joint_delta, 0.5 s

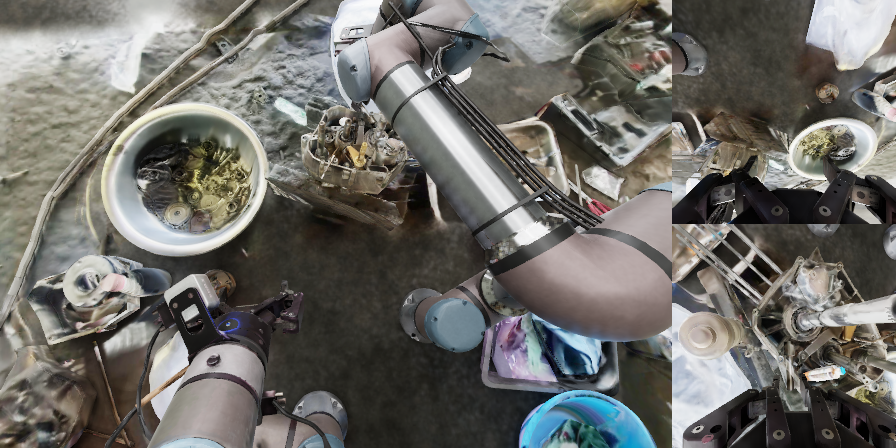R joints -67 -101 -89 -83 105 -14, 525 -396 249, 2 26 -97, -3 97 26, 30. L joints 72 -127 112 -101 -81 -14, 335 37 409, 38 -27 -89, 60 80 1, 87. Camera 277 -51 899, 10 -16 -98, -67 -74 5

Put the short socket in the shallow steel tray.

R500500496505500500470
